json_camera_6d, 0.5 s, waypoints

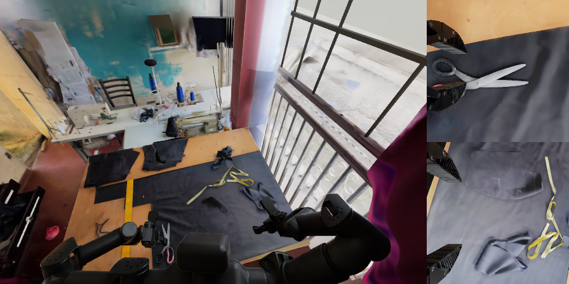R 264 439 1004, -18 37 91, 86 -38 33, 105. L -317 599 1083, 3 64 76, 100 -8 4, 53. Camera 1246, -3 -69 -72
{"right": {"position": [0.264, 0.439, 1.004], "rotation": [-0.468, -0.848, 0.249, 0.864, -0.381, 0.329], "gripper": 0.105}, "left": {"position": [-0.317, 0.599, 1.083], "rotation": [-0.085, -0.761, 0.643, 0.996, -0.081, 0.036], "gripper": 0.053}}

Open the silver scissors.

{"right": {"position": [0.264, 0.439, 1.004], "rotation": [-0.468, -0.848, 0.249, 0.864, -0.381, 0.328], "gripper": 0.105}, "left": {"position": [-0.294, 0.629, 1.056], "rotation": [-0.071, -0.734, 0.676, 0.997, -0.076, 0.022], "gripper": 0.054}}
